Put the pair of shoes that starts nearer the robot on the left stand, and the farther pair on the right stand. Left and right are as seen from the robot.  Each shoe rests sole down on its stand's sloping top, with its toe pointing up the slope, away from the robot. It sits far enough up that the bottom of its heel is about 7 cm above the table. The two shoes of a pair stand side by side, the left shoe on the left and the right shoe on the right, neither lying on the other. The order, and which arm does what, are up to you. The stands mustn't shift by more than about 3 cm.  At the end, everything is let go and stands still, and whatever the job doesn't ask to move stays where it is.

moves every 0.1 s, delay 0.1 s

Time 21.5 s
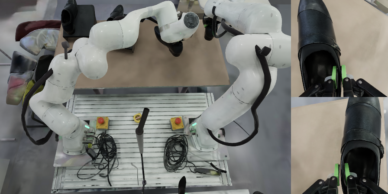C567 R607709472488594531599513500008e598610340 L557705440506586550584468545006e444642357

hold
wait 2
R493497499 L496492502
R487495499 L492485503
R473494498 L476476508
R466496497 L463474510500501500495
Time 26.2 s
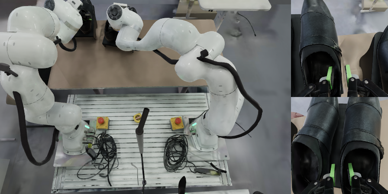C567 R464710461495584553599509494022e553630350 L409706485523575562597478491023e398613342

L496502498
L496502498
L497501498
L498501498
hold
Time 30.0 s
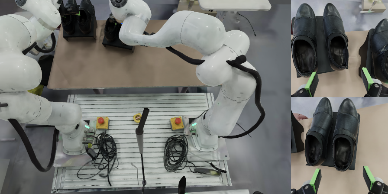C567 R472684447495585553599509494081e567616338 L395684467523575562597477492081e393607316

hold
hold
hold
hold
hold
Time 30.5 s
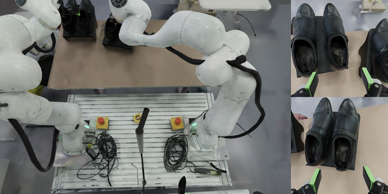C567 R472684447495585553599509494081e567616338 L395684467523575562597477492081e393607316

done
